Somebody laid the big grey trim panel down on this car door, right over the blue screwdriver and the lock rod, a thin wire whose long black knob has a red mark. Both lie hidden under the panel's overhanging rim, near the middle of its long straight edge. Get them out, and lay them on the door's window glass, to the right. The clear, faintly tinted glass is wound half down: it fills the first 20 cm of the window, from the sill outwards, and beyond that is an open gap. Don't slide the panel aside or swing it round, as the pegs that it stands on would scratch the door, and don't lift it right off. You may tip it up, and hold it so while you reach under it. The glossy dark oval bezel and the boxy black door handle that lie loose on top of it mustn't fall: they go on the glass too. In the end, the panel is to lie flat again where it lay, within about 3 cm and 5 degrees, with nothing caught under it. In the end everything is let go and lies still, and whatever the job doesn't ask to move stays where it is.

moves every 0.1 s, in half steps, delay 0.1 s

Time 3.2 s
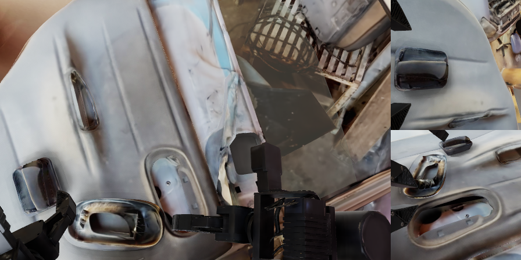C570 R492668264430571507571570497027e594647207 L421670275467570563589500546103e449648163

R492500486494498501500 L498506498
R497500493 L500504498
Le486496497
Le486498497
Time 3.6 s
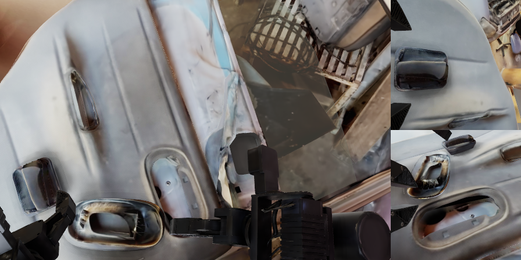C570 R491668262430571504571570496027e595646207 L421670275467570563589500546103e445646161

hold
hold
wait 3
R484520501 L497516516
R467538502 L496532532
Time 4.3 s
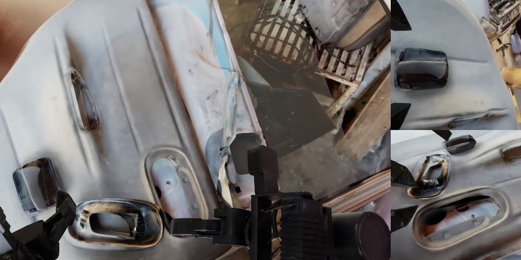C570 R490670262430571505571570495027e594647207 L420671275467571562588501547103e441646161

R459546502 L497532536e451498513
R459546502 L496526532500504498500e443494509
R469534502 L489526524
R478522500e498504512 L489522524
